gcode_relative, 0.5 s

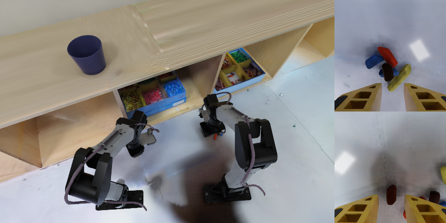R 279 -200 24, 2 -1 -100, 25 -97 2, 25. L 208 166 40, -1 7 -100, -90 -43 -2, 21. Camera -99 31 913, 50 -3 -86, -6 -100 0

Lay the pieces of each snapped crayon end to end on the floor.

T1 G91 G1 X-0.7 Y-0.3 Z-5.7 A0.0 B0.7 C-0.3 S25.4
T2 G91 G1 X1.2 Y-0.5 Z-12.2 A0.9 B1.4 C3.9 S21.2
